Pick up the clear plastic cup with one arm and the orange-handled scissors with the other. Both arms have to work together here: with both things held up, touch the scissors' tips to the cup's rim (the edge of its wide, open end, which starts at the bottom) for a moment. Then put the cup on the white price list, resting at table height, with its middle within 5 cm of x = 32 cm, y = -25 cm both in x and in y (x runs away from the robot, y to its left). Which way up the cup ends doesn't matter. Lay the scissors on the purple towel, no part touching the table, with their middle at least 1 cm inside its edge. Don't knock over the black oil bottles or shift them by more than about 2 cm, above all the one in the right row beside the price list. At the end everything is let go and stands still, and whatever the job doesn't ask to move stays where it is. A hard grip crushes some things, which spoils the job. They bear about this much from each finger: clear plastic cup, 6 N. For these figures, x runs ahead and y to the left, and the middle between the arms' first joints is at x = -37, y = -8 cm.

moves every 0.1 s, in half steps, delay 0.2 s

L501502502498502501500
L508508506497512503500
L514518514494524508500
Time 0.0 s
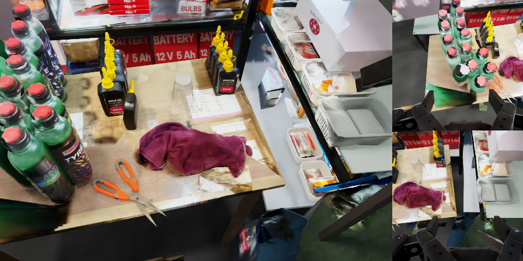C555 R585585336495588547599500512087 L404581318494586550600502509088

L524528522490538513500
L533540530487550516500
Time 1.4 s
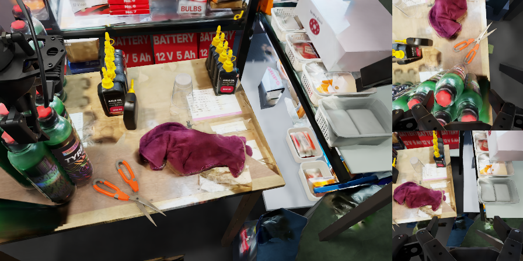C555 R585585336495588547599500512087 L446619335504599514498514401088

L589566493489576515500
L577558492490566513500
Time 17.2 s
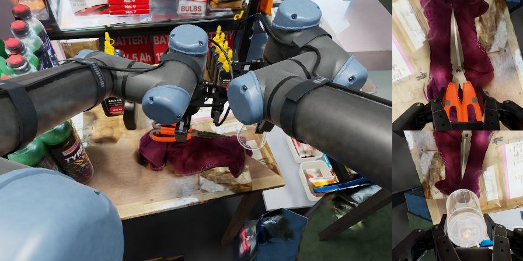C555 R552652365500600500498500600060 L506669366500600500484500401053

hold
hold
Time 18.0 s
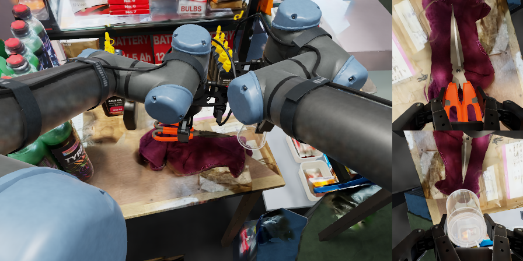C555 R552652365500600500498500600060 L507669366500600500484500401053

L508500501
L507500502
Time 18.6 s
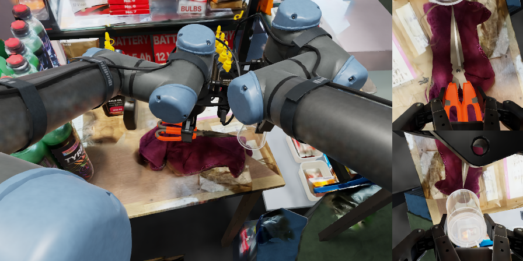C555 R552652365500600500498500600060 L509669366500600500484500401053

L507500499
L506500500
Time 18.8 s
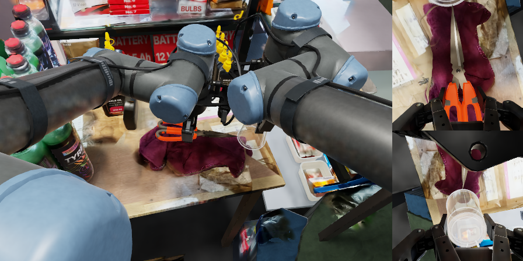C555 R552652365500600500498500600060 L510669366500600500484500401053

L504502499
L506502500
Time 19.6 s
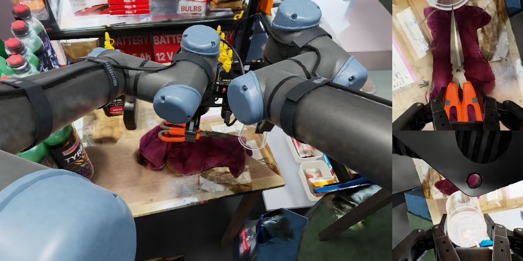C555 R552652365500600500498500600060 L511669366500600500484500401053

hold
L501502502
L501504502
L501504502
L502504499
L502504499
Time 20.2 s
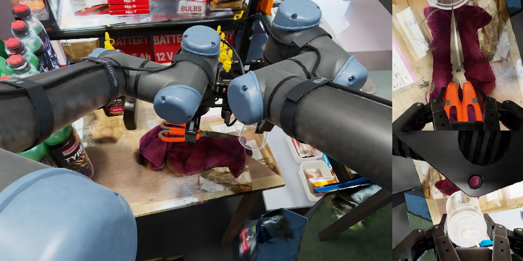C555 R552652365500600500498500600060 L512670366500600500484500401053

L502504499
L499504498
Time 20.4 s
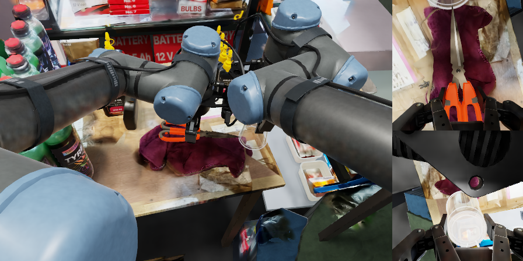C555 R552652365500600500498500600060 L512670366500600500484500401053

hold
hold
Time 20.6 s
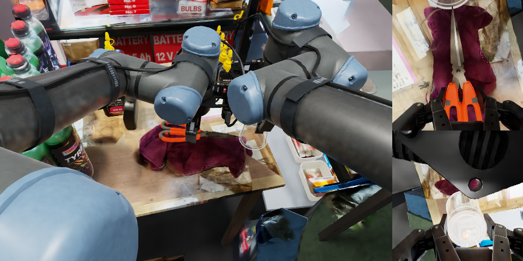C555 R552652365500600500498500600060 L512670366500600500484500401053

L489504499
L477506501500504500490
L479516502
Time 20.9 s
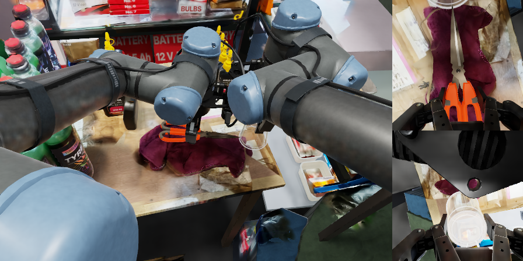C555 R552652365500600500498500600060 L512670366500600500484500401053

L488522502500506500490
L498530501
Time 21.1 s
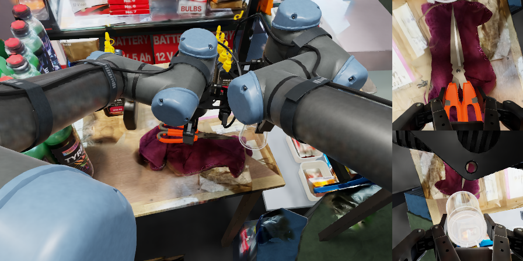C555 R552652365500600500498500600060 L509672366500600500483500402053

L499532498498506501490
L497532500
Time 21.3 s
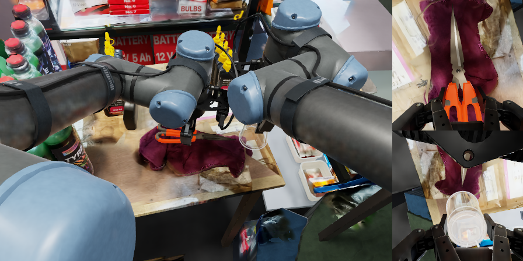C555 R552652365500600500498500600060 L509674366500600500481500402053

L497532500500506500490
L499534498
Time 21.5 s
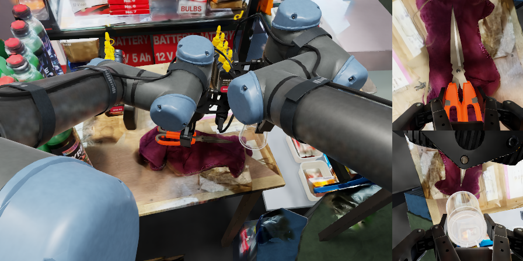C555 R552652365500600500498500600060 L509677366500600500480500402053

L498532501500506500490
L497522500
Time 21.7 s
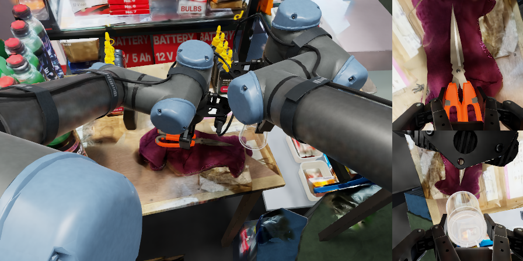C555 R552652365500600500498500600060 L509680366500600500478500402053

L498518501
L497518500500502500490
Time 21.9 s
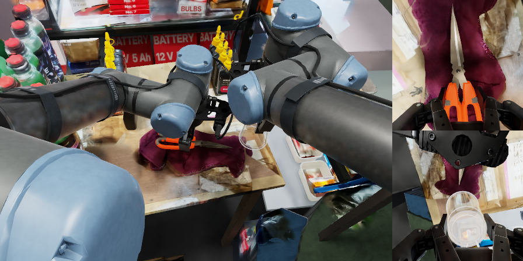C555 R552652365500600500498500600060 L509682366500600500477500403053

L498516501
L499510498500504500490
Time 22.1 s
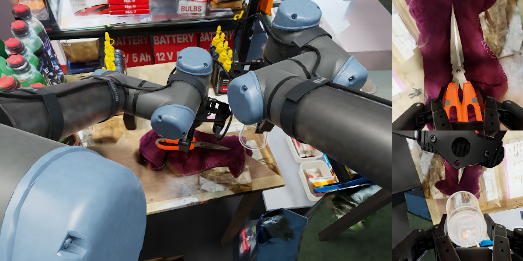C555 R552652365500600500498500600060 L509684367500600500477500403053

L500506500
L500506500500504500528
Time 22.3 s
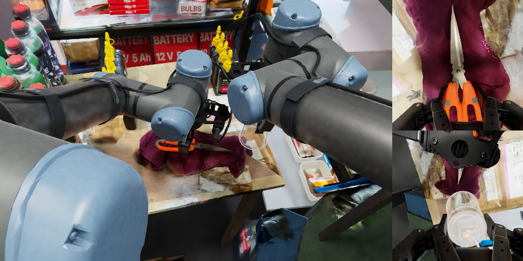C555 R552652365500600500498500600060 L509685366500600500476500403053

L500504500500502500528
L499502498500502500528
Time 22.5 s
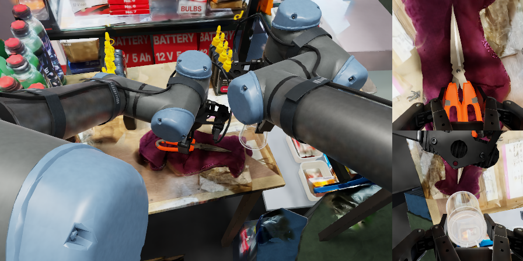C555 R552652365500600500498500600060 L509685366500600500475500403053

L499500498500500500520
L499492498500500500508
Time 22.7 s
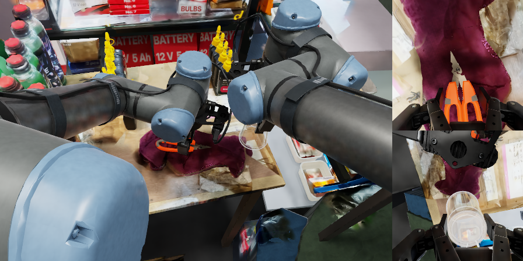C555 R552652365500600500498500600060 L509685367500600500474500403072

L500480500
L500470500
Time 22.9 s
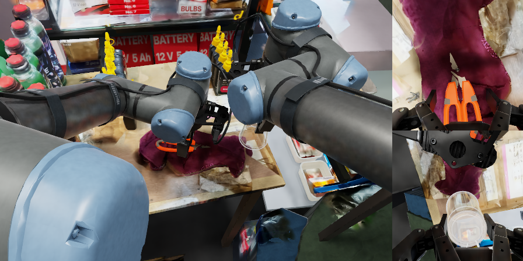C555 R552652365500600500498500600060 L508685366500600500474500403080

L500464503
L500476503
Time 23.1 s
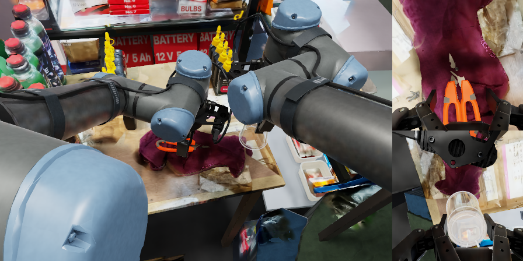C555 R552652365500600500498500600060 L508683366500600500474500403081

L500474503
L500472503
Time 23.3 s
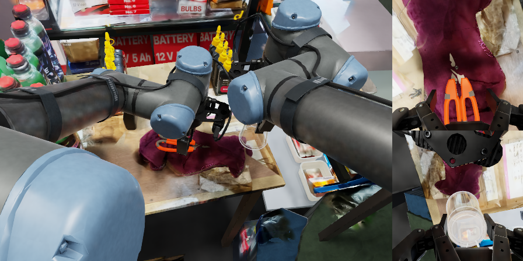C555 R552652365500600500498500600060 L508681366500600500474500403081

L500474503
L500486503
